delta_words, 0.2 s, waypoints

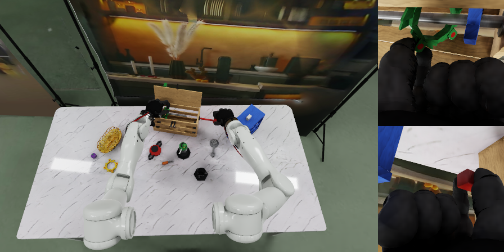R 158 1164 702, -63 77 11, -18 -1 -98, 16, tips 4 -132 190, 6 -170 191, 10 -130 121, 20 -128 110, 29 -125 98. L -110 1122 756, 75 65 12, -8 -8 99, 7, tips -32 146 180, -32 174 180, -16 137 116, -2 136 108, 9 134 100. Camera 1298, 0 87 50, 100 0 0

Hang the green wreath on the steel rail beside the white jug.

R right 0 tipaway 0 close 16t500500500i500500500 L left 1 up 1 away 1 tipaway 0 close 7t500500500i500500500
